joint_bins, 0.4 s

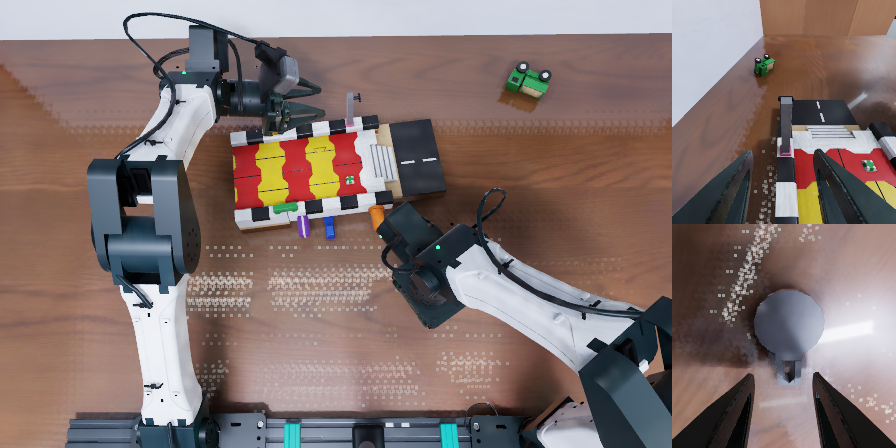R joints 38 96 51 -45 0 93, 213 -89 24, 2 1 -100, -83 -56 -2, 41. L joints -3 139 110 -32 72 58, 520 81 136, 13 -95 -28, -99 -14 0, 45. Camera 54 30 794, 35 2 -93, 0 -100 -2

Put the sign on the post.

128 127 126 130 128 128 112 128 128 128 128 128 128 126
